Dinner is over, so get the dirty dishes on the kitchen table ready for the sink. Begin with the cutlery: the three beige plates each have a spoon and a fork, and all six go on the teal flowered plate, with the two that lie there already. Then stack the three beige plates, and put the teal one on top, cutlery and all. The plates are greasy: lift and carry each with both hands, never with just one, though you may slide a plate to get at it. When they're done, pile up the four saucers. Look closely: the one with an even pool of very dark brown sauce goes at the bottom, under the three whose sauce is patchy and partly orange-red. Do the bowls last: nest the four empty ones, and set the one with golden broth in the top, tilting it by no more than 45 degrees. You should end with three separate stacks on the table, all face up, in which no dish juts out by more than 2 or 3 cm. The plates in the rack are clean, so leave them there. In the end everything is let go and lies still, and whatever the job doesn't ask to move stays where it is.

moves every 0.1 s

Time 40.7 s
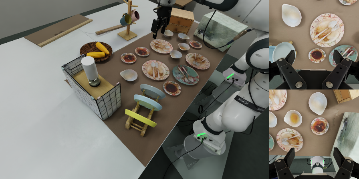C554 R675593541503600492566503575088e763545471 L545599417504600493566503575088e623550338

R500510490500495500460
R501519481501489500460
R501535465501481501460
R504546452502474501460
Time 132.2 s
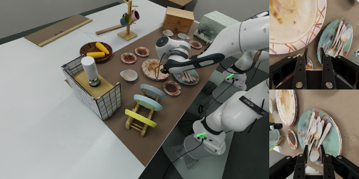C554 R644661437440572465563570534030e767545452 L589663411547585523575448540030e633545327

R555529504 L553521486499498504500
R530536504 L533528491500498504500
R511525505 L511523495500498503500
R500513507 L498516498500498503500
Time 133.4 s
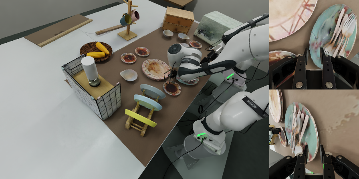C554 R654671438438571465562571534030e769545450 L601670408543587525576450541030e641544322

L497502500
L498502500
hold
hold
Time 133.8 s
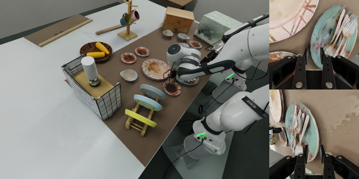C554 R654671438438570465562571534030e769545450 L601671408543587525576450541030e640544322

hold
hold
R502501500
R502502500
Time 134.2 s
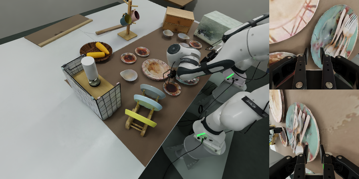C554 R654671438438570466562571534030e769545450 L601671408543587524577450541030e640544323

R502502500
R502502500
R502501501
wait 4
R495506498 L504507502
R491514495 L508516504
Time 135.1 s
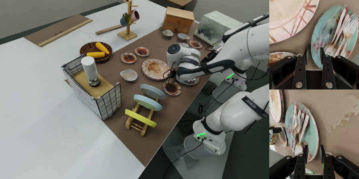C554 R654671438438570466562571534030e769545450 L601671408543587524577450541030e639544323

R488517494 L509519504
R485519494 L509521505
R484517496 L507518506
R484515497 L506514507
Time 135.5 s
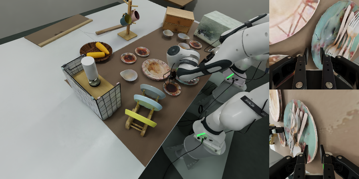C554 R653674436437569465561572534030e764545452 L603676408544587522577451541030e638544325

R484513497 L507512507
R485512496 L508511508
R487510497 L507509507
R490509498 L505507505
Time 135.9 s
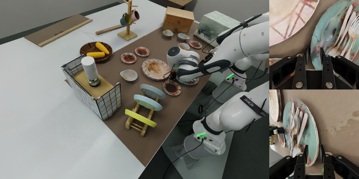C554 R650676435437569464560573533030e760546454 L604678409544587522577451542030e637545326

R492508500 L503505504
R494506501 L503504504
R494506501 L503504504
R494505501 L503504504
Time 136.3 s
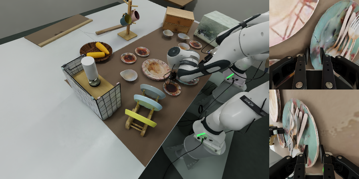C554 R650677435437569465561572534030e758546455 L604678410544587523576451542030e637545327

R495505501 L502503502
R496504501 L501502501
R498503501
hold
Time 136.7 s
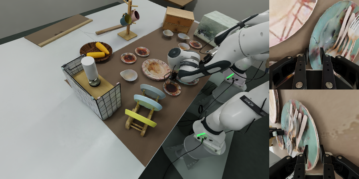C554 R648678435438570465562571534030e756546456 L605679411543587524576450541030e637545327

hold
R502501500
R502501500
R502501500
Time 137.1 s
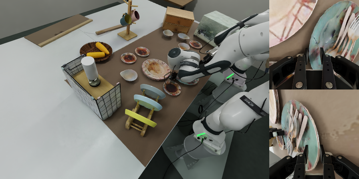C554 R648678435438570466562571534030e755546456 L605679411543587524576450541030e637545327

R502501500
R502501500
R502501500
R502501500
R502501500
R502501500
R502500500500500500490 L500500499499501500490
R502500500500500500490 L500500499499501500490
R502500500500500500487 L500500499499501500486
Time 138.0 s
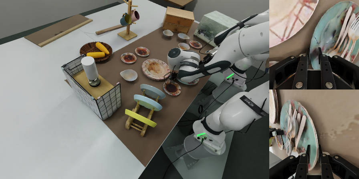C554 R649678435438571466562571534020e755546456 L605679410543587524576450541021e637545327

R500498499 L501499499499501500495
R499497498
R498496498
R498496498
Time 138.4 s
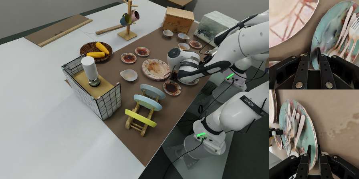C554 R649679435438571466562570534017e755546456 L605679410543587524576451541016e637545327

R497496499
R497496499
R497496499 L501498501
R497496499 L501498501
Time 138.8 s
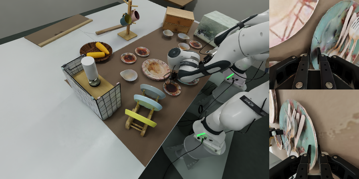C554 R649679435438571466562570534017e755546456 L605679410543587523577451541017e637545327

R497496499 L501498501
R497496499
R498496499 L501499501
R498497499 L501499501
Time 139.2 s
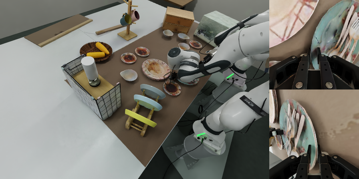C554 R649678435438571466562571534017e755546456 L605679410543587523577451541017e637545327

R498497499 L501499501
R498498499 L501499501
R498498499 L502499501
R499498499 L502499501
R499499499 L502499501
R499499499 L502499501
R498483498499500500491 L502483502501500499495
R496466498499500500491 L501466502501500499495
R476451500500500500492 L482451504501500499495
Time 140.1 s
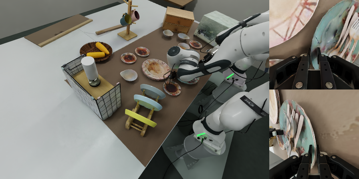C554 R648674436438571466562571534012e758546455 L603675410544587523576450542016e637544326

R457440500 L464442505
R434454501 L441455508
R416473504 L424473510
R404494507 L411493512
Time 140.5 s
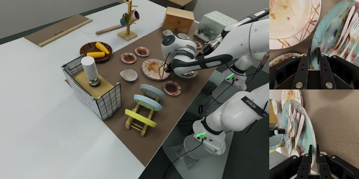C554 R632658436436569466560572535011e759546454 L588659411544586525576449541016e636545324

R395509510499501497500 L403507515
R390518512498502497500 L398515518
R388521512498502497500 L395517519
R396522510499503498500 L402518518499503501490
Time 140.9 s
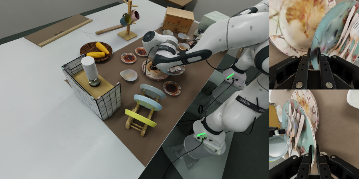C554 R605657440438570464560571536011e739552464 L561659413544586526575449543016e621550334

R404523508499504499500 L410518517499503501490
R430532504500504499500 L436527513499503501490
R453541501500504500500 L459535510500503501490
R471541500500503500500 L478536508500503501490
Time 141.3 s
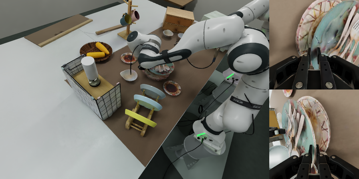C554 R588662442439570464562571534011e725561467 L544664416545586524575449543016e608558343

R481537499 L488532506
R485527500 L493521506501502502490
R487519500 L495512506502502502490
R488514500 L497507505502502502490
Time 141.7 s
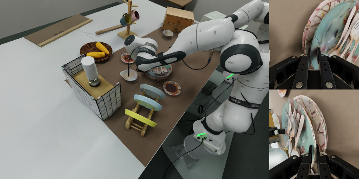C554 R587667442439571465562571534011e721565468 L542669416545586523575449543016e605561345

R489512500 L498505505502501502490
R490512500 L498506505502501502490
R490512500 L499506504
R491512500 L499506504
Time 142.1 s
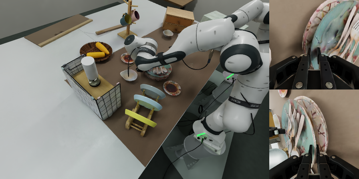C554 R586667442438571465562571534011e720565468 L541669416545586523575450543016e605561345

R491512500 L500506504
R492511500 L501506504
R493511499 L501505504
R493510499 L502505504
R493510499 L502505504
R494510499 L502505504
R494510499 L502505504
R494510499 L502505504
R494510499 L502505504
R494510500 L502505504
R494510500 L502505504
R494510500 L502505504
R493514500 L501507505
R492518501 L501509505
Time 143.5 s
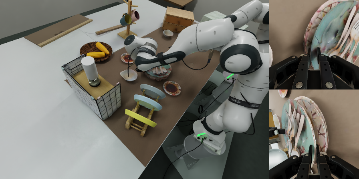C554 R586668442438570465562571534011e720565468 L541670416544587523575450543016e605561345

R492520501 L500510506
R492521501 L500510506
R492518501 L501508506
R493516501 L501505506
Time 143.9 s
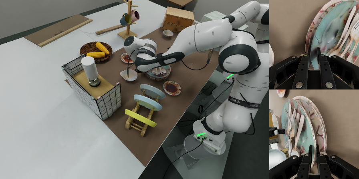C554 R585670442438570465562571534011e719567469 L540671416544587523575450543016e604561346

R493513501 L502503506
R494512501 L502502506
R494512501 L503502506
R494512501 L503502506
R495512501 L503503505
R495512501 L503503505
R495513501 L503503505
R495513501 L503503505
R495512501 L503503505
R495512501 L503503505
R495512501 L503503505
R495512501500501499519 L503503505501502500514
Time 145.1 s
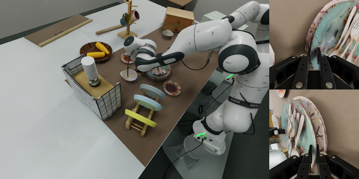C554 R585670442438570465561571534011e718567469 L540672416544587523576451543016e604562346

R495512501500501499519 L503502505501502500514
R497512502500501499519 L501503504501502500514
R501512504500501499506 L495503499
R506511506 L491505494
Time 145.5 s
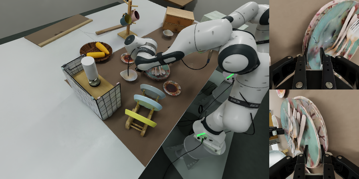C554 R584671441438570465561572533030e717568470 L541671418544587523576450541030e604562346

R511510508 L488506491
R516498511 L485495489
R521488514 L482483487
R525475519502499497500 L480470488500500501500
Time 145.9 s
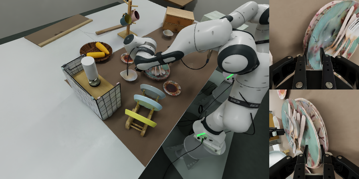C554 R583669443437569465561572532030e718567471 L540669418545586524576450541030e604562346

R529465522503497496500 L480462489499500503500
R535464539507492489500 L481472505493504514500
R540468557511487483500 L482486519487507525500
R544474572514485478500 L484498535483509534500
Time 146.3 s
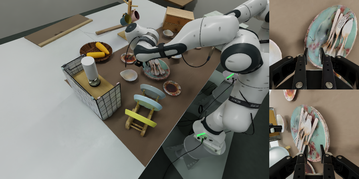C554 R585659449442573463560569541030e724562470 L536660419538591518582458539030e606560346

R545479579516484476500 L485505547483510539500
R541481579517484476500 L484507550485510541500
R536482577518484477500 L481507547486510541500
R531483576519484478500 L477508543488510542500
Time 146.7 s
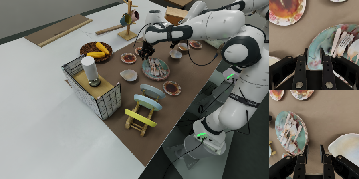C554 R595648474468590469561545565030e729559472 L535660439495600498595506530030e615560355

R528484576520483479500 L475509542489510542500
R525485578520483480500 L475510544491511542500
R523486580521483481500 L476510546492511542500
R521487582522482483500 L475516544494511540500
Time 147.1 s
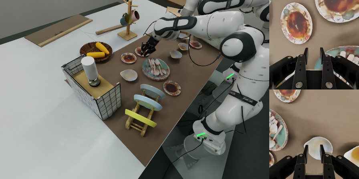C554 R602640495488598485553519582030e727561475 L532661454453588490586548516030e622564364

R521486583522482484500 L474522542495511537500
R521484583523482485500 L473531529497508526500
R521482583524482486500 L472538518499505517500
R522481583524482487500 L473528508500502509500
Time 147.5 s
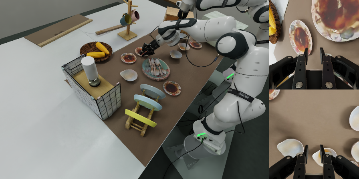C554 R606633517500600507537494593030e722565478 L530669462432573491573568508030e626571373

R523480582525481488500 L475516503500501505500
R524479582525481489500 L480505501501501503500
R525478581526482490500 L484499502501502503500
R525478580526482492500 L486499501
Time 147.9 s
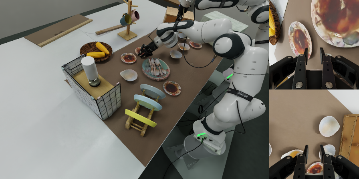C554 R609626540503595532517468593030e722566479 L527671463430571492571570507030e625573376

R525477578526482494500 L487501499
R527481566522484495500 L489503498
R529485553518487495500 L493504499
R527493533511491496500 L497504499
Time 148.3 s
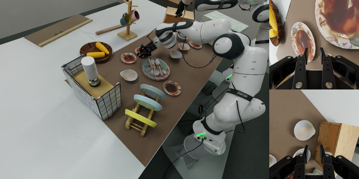C554 R611619559499586552503448586030e724564480 L524672463429570493570571507030e624574376

R524499518506495496500 L499502500
R521503509503497497500
R519504506503499497500
R519505506502499497500
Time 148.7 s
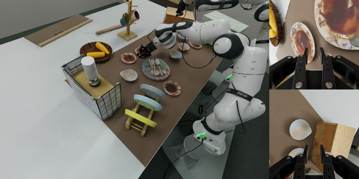C554 R612617561498584554500446584030e726562480 L524672463429570493570571507030e624574376

R518505506502500497500
R517506504
R514508502
R510510500
